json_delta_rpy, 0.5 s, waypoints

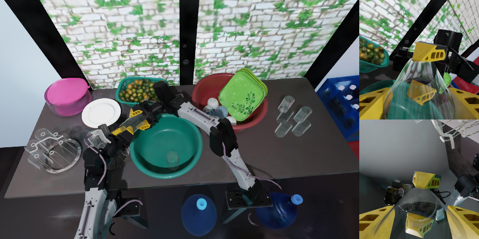R 303 192 286, -47 87 -13, -36 -32 -87, 57. L 257 226 296, 85 -52 8, -45 -63 63, 60. Camera -197 4 995, 57 -1 -82, -6 -100 -3

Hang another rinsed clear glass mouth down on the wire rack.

{"right": {"position": {"x": 8.2, "y": -7.7, "z": 5.7}, "rotation": {"roll": 0.3, "pitch": -0.6, "yaw": -0.3}, "grip": 0.96}, "left": {"position": {"x": -4.7, "y": 4.8, "z": 3.7}, "rotation": {"roll": 0.3, "pitch": -0.2, "yaw": 0.3}, "grip": 0.21}}
